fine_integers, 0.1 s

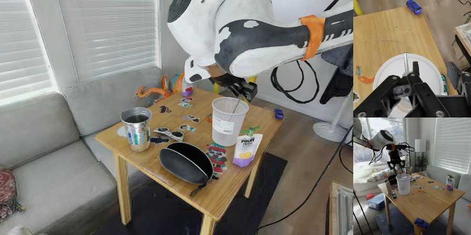R 475 24 184, -25 -67 -70, -94 35 0, 44. Camera 338 592 441, 47 -71 -53, -83 -56 1
47460,2376,18412,13788,-19932,5802,4440

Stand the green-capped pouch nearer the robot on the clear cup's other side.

46669,3755,18524,14111,-21166,4865,4411
